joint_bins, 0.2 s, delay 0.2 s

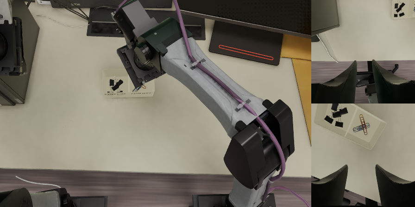R joints 36 109 99 -59 2 8, 331 13 147, 31 18 -93, 47 -88 -1, 50. L joints 10 85 111 -87 5 10, 275 270 311, 48 -1 -88, -2 -100 -1, 27. Camera 2 11 818, 35 -3 -93, -2 -100 3

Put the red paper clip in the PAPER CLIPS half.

128 128 128 128 128 128 147 128 128 128 128 128 128 76
